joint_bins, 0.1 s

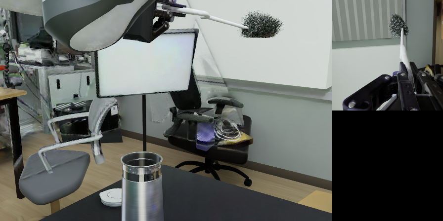R joints -4 3 8 -112 -79 83 29, 527 -244 522, -13 -98 -12, 8 11 -99, 12. Camera 96 343 513, 60 -76 -25, -79 -62 0

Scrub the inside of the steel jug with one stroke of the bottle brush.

128 128 128 127 126 127 128 0
